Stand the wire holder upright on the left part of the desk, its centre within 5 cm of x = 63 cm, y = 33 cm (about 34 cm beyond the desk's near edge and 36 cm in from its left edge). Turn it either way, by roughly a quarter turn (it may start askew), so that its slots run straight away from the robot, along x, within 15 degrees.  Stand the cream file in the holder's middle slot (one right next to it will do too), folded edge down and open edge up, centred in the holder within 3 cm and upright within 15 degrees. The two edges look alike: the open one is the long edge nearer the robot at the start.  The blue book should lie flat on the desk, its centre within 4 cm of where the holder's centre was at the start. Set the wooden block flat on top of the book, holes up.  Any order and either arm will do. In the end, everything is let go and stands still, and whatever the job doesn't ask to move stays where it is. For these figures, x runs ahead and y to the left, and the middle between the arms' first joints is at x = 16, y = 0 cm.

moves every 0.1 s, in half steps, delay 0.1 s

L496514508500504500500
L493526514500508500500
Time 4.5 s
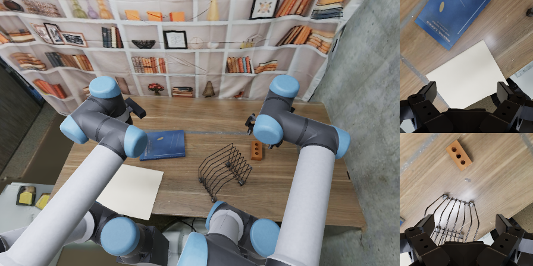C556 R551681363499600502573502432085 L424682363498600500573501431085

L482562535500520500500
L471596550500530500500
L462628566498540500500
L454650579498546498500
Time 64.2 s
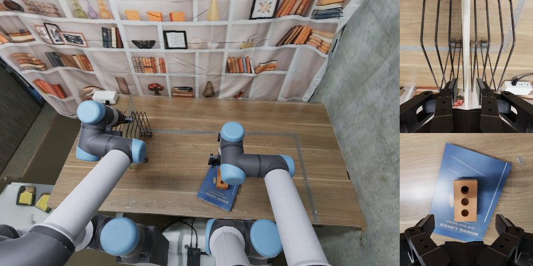C556 R519721351500600500599500487085 L408694400501585552400500502035

L498416500500500500540
L500374500500500500540
L500366500500500500534
L500370500500500500521
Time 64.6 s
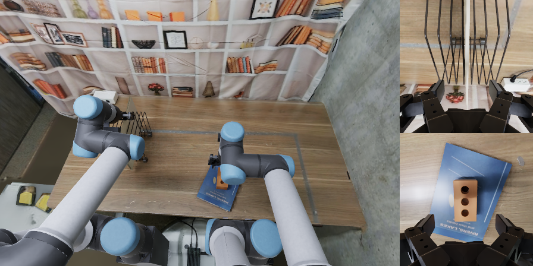C556 R519721351500600500599500487085 L408685400501586552400500502078

L500400498500500498507
L500430498
L498456498
L498474500
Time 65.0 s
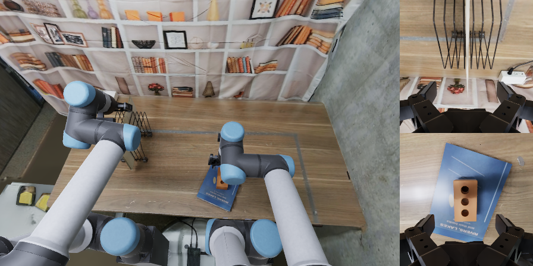C556 R519721351500600500599500487085 L408674400501586551400500502085

L498484500
L498488500
L500492500
L500492500
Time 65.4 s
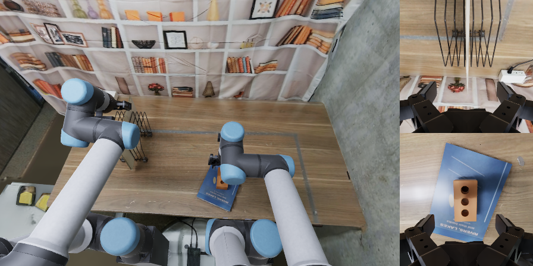C556 R519721351500600500599500487085 L408672400501586551400500502085

L500492500
L500492500
L500494500
L500494500
L500494500
L500494500
L500494500
L500496500
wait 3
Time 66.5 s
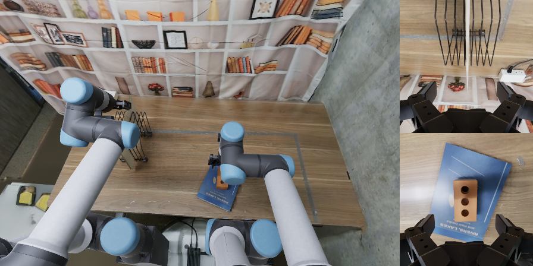C556 R519721351500600500599500487085 L408672400501586552400500502085

hold
hold
hold
hold
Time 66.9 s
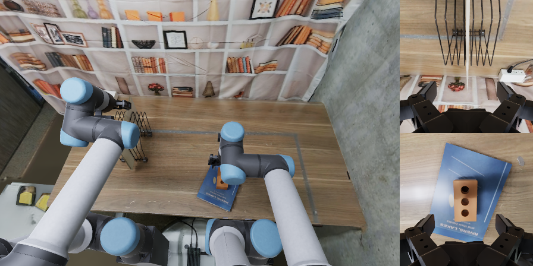C556 R519721351500600500599500487085 L408672400501586552400500502085

hold
hold
hold
hold
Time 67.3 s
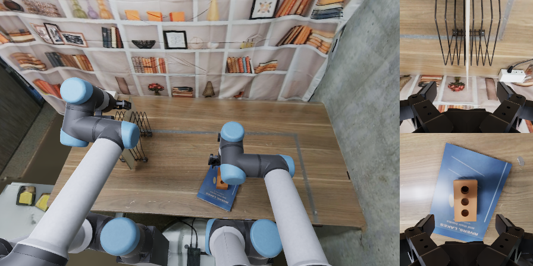C556 R519721351500600500599500487085 L408672400501586552400500502085

hold
hold
hold
hold
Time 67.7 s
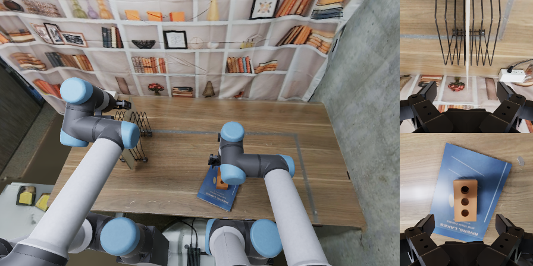C556 R519721351500600500599500487085 L408672400501586552400500502085

done
